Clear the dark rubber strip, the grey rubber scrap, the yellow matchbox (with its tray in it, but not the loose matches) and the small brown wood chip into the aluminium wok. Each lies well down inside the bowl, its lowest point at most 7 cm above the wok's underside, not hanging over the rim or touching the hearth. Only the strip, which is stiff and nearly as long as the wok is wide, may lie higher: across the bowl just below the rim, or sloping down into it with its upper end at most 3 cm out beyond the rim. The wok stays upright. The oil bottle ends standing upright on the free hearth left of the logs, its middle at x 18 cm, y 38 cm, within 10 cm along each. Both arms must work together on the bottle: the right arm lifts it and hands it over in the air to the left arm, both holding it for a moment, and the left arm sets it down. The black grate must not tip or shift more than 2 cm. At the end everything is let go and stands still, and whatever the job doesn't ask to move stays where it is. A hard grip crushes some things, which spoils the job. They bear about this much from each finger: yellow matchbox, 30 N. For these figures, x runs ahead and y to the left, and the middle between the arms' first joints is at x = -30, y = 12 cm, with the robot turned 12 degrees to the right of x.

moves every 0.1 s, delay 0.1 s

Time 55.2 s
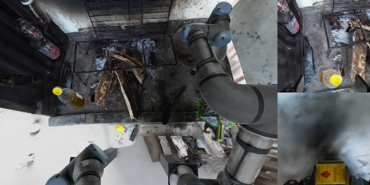C573 R594697387499600501581501441048 L396605298504589546599500490088

R500507499
R500505499
R500505499
R500504499
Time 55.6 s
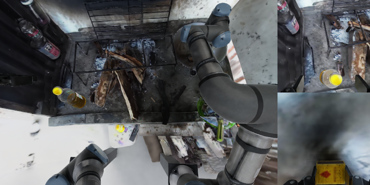C573 R594698387499600500581501441048 L396605298504589546599500490088

R500503499
hold
hold
hold
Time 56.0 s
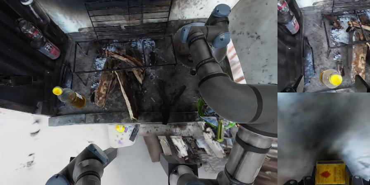C573 R594699386499600500581501441048 L396605298504589546599500490088

hold
hold
R500499500500500500516
R500499500500500500516
R500499500500500500516
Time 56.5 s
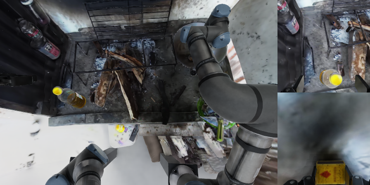C573 R594699386499600500581501441048 L396605298504589546599500490088

R500499500500500500516
R500493500500500500510
R500488500
R500472501
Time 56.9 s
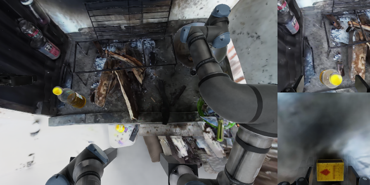C573 R594699386499600500581500441064 L396605298504589546599500490088

R500457501
R500436501
R500421501
R499411498
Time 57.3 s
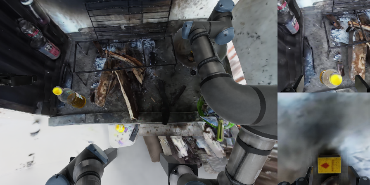C573 R594691386499600500581500441064 L396605298504589546599500490088

R497405495
R492413484
R486422474502500499500
R476441456503500497500
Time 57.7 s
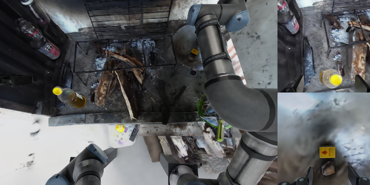C573 R593670385499600500581500441064 L396605298504589546599500490088

R469457441504501496500
R462474427505501496500
R457485417506501495500
R454493411506501495500
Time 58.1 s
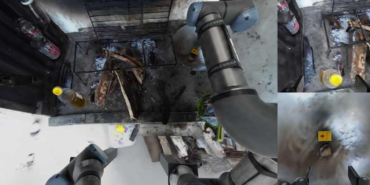C573 R587658372502600502581500441064 L396605298504589546599500490088

R452497407506501495500
R452500405507501495500
R452501405507501495500
R452502405507501496500
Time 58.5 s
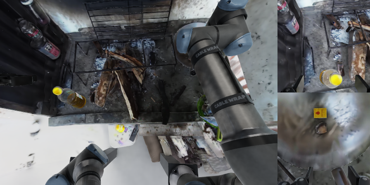C573 R575657350506600507580499440064 L396605298504589546599500490088

R452502405507501496500
R453507406507501495500
R453512408507502495500
R459525417506502495500
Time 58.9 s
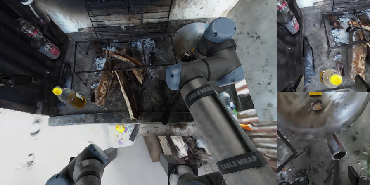C573 R564657328510599513580500440064 L396605298504589546599500490088

R464536426506501496500
R473551442505501496500
R480563454505501496500
R489569471504501497500
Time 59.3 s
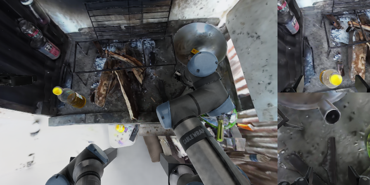C573 R555665309514598517579500439064 L396605298504589546599500490088

R496572484503501498500
R501566494
R504559501
R505546503
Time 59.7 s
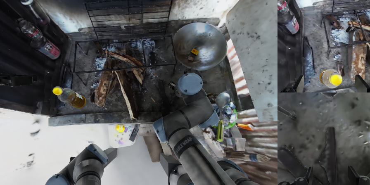C573 R553682304516597520579500438064 L396605298504589546599500490088

R505534504
R504522503
R502513502
R501507501
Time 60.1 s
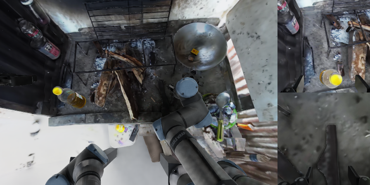C573 R554691305516597520579500438064 L396605298504589546599500490088

R501504500
R500502500
hold
hold
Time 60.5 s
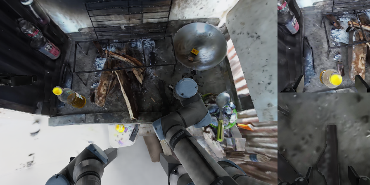C573 R554692305516597520579500438064 L396605298504589546599500490088

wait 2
R501504502
R502509504
R504518507500499500500
R506525509
R506527508
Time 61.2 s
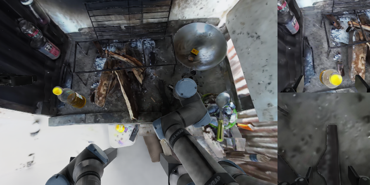C573 R554694306516597520579500438064 L396605298504589546599500490088

R505526507
R504522505
R503519504
R502513503
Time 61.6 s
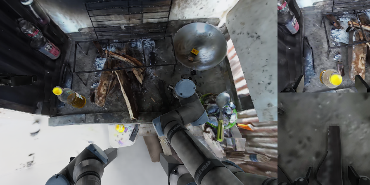C573 R556700308516597520579500439064 L396605298504589546599500490088

R502508502
R501504501
R501502500
hold
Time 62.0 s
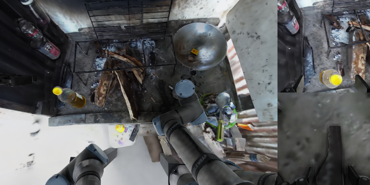C573 R556703309516597520579500439064 L396605298504589546599500490088

hold
hold
R500500500500500500460
R500500500500500500460
R500500500500500500460
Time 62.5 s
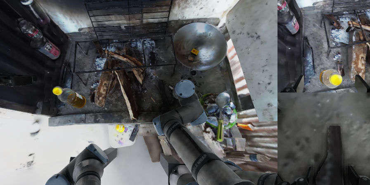C573 R556703309516597520579500439064 L396605298504589546599500490088

hold
R500500500500500500460
R499497499500500500460
R499497499500500500460
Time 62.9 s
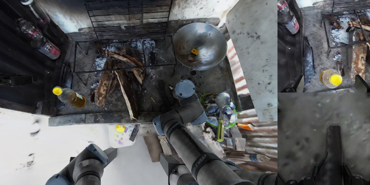C573 R556703309516597520579500439048 L396605298504589546599500490088

R499497499500500500460
R499498499
hold
hold
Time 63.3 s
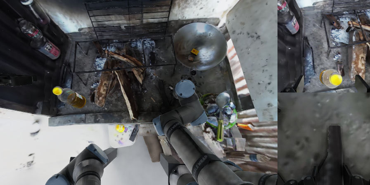C573 R556702308516597520579500439048 L396605298504589546599500490088

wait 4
R500494499
R499488498
R497475495
R494463492
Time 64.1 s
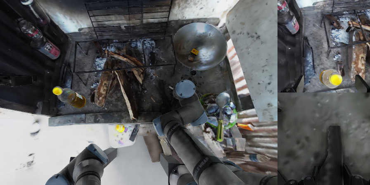C573 R556701308516597520579500439048 L396605298504589546599500490088

R491443489
R488427485
R488414486
R489406487
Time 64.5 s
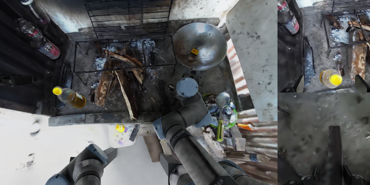C573 R554689305516597520579500439048 L396605298504589546599500490088

R494410493
R498415499
R507430515
R515442530
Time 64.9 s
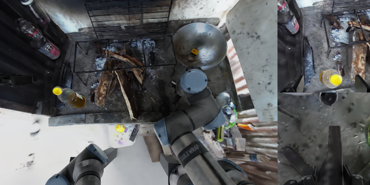C573 R552668303516597520579500439048 L396605298504589546599500490088

R526460553
R534474571500499500490
R540486585
R544493594
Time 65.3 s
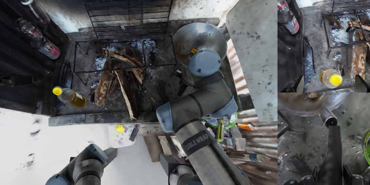C573 R557657314516597520579500439048 L396605298504589546599500490088

R547497599500498500490
R548499601
R549501602
R549501603
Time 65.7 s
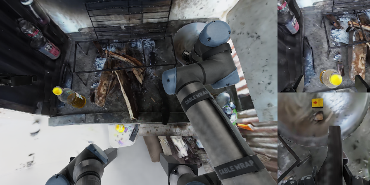C573 R567655337516597520580500440048 L396605298504589546599500490088

R549503601
R549505600500499500490
R544516590
R540526580
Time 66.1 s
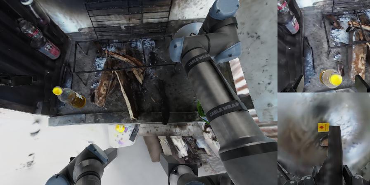C573 R578655362516597521580500440048 L396605298504589546599500490088

R531545562
R524560547
R515572531
R509579519
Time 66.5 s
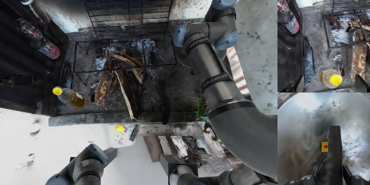C573 R586664378516597521581500441048 L396605298504589546599500490088

R505576510
R503571504
R502559501
R501548500
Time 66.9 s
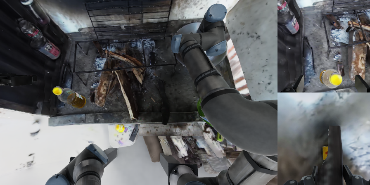C573 R588682382516597521581500441048 L396605298504589546599500490088

R501537500
R501529500
R501520500
R501513500
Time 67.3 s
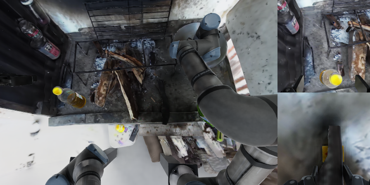C573 R588691382516597521581500441048 L396605298504589546599500490088

R501508500
R501505500
R500503500
R500502500
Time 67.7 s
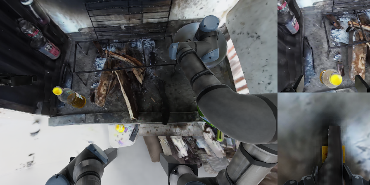C573 R588693382516597521581500441048 L396605298504589546599500490088

hold
hold
hold
hold
R500499500500499500514
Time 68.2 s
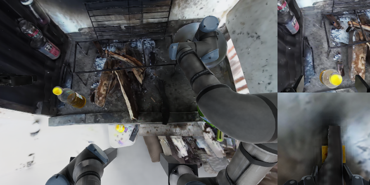C573 R588694382516597521581500441048 L396605298504589546599500490088

R500498500500499500514
R500498500500499500514
R500498500500500500514
R500493500500500500514
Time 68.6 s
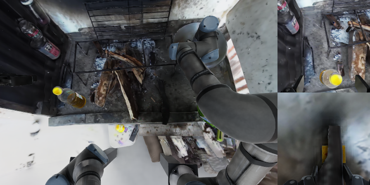C573 R588694382515597521581500441053 L396605298504589546599500490088

R500487500
R500472500
R500458501
R500438501
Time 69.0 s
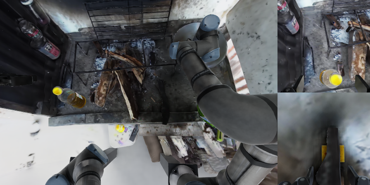C573 R588691381515597520581499441062 L396605298504589546599500490088

R500422501
R497416495
R493414489
R485425475499496501500
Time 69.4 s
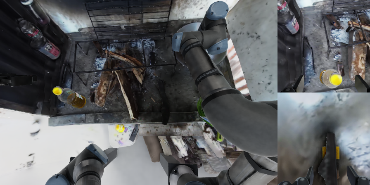C573 R588675381515597520581499441062 L396605298504589546599500490088

R477436463498492501500
R467455446496488502500
R459471431494485502500
R453484420494483502500
